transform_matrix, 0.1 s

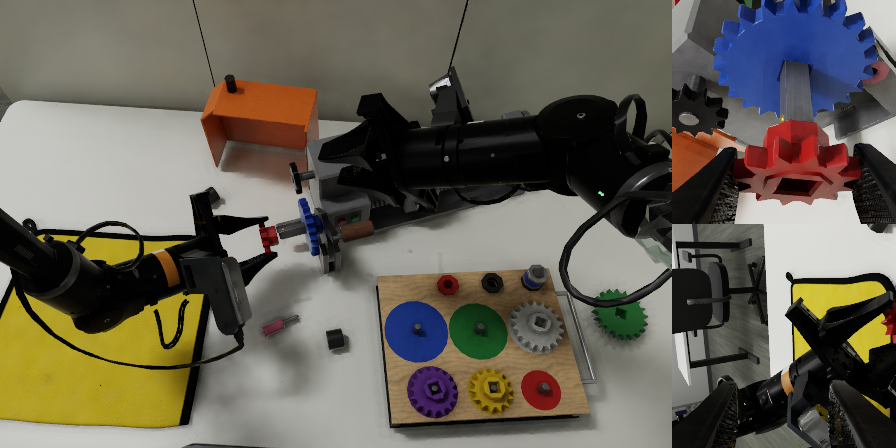R 331 -38 279, 21 87 -45, -4 -45 -89, 37. L 336 66 98, 59 -72 -36, -71 -26 -65, 45. Camera 6 -54 708, 51 3 -86, 6 -100 0
right matrix: 0.977 -0.041 0.208 0.331 -0.204 -0.451 0.869 -0.038 0.058 -0.891 -0.449 0.279; gripper: 0.037
left matrix: -0.374 -0.714 0.592 0.336 -0.642 -0.261 -0.721 0.066 0.669 -0.649 -0.361 0.098; gripper: 0.045

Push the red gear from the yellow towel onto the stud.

right gripper: 0.038
left matrix: -0.364 -0.719 0.592 0.337 -0.642 -0.266 -0.719 0.063 0.674 -0.642 -0.365 0.098; gripper: 0.000
